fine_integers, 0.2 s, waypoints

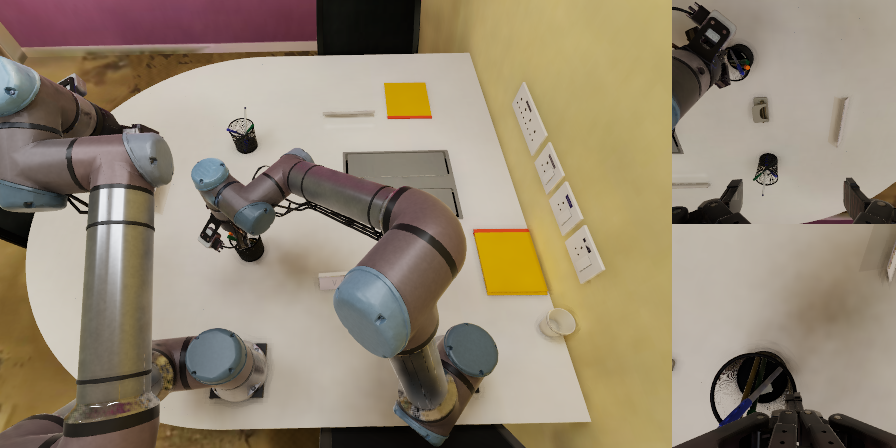R 325 270 136, 0 -1 -100, -94 -34 0, 0. L 380 429 476, 49 -1 -87, 3 100 0, 87. Camera -160 11 1043, 51 0 -86, -2 -100 -1
32487,26996,13598,25622,-18042,54,20,37990,42909,47586,364,26275,-89,8711

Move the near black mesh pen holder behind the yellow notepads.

32478,27015,13300,25625,-18044,44,3500,38003,42903,47604,365,26271,-91,8712
